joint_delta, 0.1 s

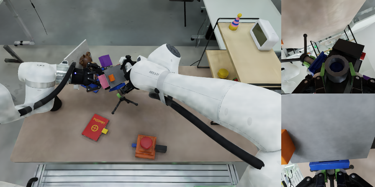R joints 69 7 -29 -117 49 137 -38, 442 81 170, -2 60 -80, 72 -55 -42, 18. L joints -10 -8 5 -137 -84 119 -31, 510 151 202, 19 -90 -38, 94 5 35, 47. Camera -2 3 879, 53 -2 -85, 0 -100 2

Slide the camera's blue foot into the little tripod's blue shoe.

R500511502507509501496482 L500500500500500500500460
